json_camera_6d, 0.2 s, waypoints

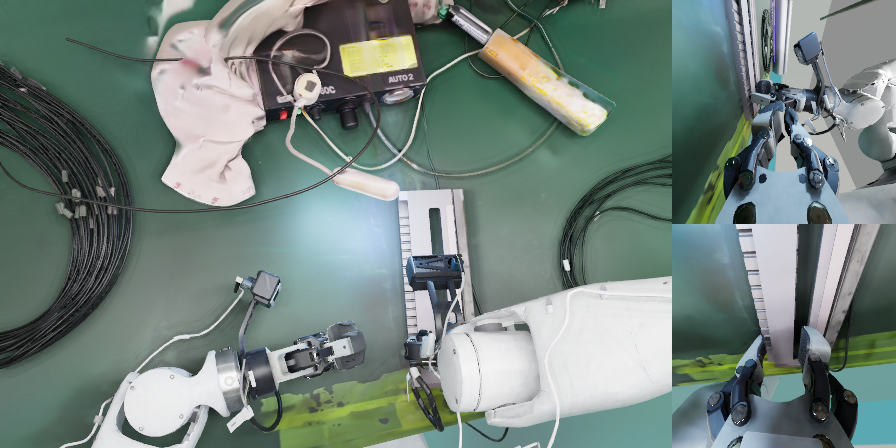R 133 167 833, -11 7 99, 99 -4 12, 44. L 26 151 758, 95 -26 15, 8 -23 -97, 0. Camera 853, 11 -15 -98
{"right": {"position": [0.133, 0.167, 0.833], "rotation": [-0.052, -0.996, 0.066, 0.992, -0.044, 0.118], "gripper": 0.044}, "left": {"position": [0.026, 0.151, 0.758], "rotation": [-0.291, -0.936, 0.200, 0.084, -0.233, -0.969], "gripper": 0.000}}

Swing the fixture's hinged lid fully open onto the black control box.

{"right": {"position": [0.133, 0.165, 0.833], "rotation": [-0.051, -0.997, 0.057, 0.992, -0.044, 0.119], "gripper": 0.000}, "left": {"position": [0.026, 0.151, 0.758], "rotation": [-0.290, -0.936, 0.200, 0.084, -0.233, -0.969], "gripper": 0.000}}
